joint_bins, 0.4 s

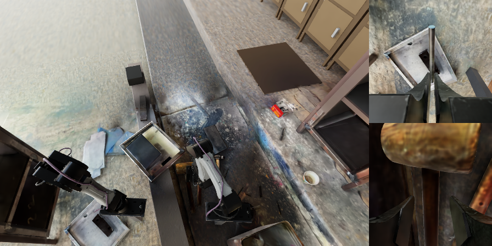R joints 30 167 41 75 -6 24, 247 -68 120, 48 41 -78, 23 -91 -33, 52. L joints 71 103 47 -19 13 43, 111 533 348, 30 17 -94, 45 -89 -2, 5. Camera -157 -48 1362, 56 2 -83, 5 -100 0

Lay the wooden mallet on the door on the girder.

128 127 128 127 128 127 158 152 154 125 149 122 137 0
